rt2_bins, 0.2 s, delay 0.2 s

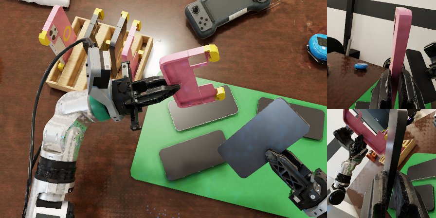R 259 -132 172, 57 82 5, 57 -35 -74, 7. L 322 55 220, 36 -90 26, -93 -33 15, 11. Camera 120 25 705, 31 7 -95, 22 -98 0

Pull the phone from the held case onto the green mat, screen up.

0 133 118 112 141 159 92 255 140 145 132 112 110 165 255
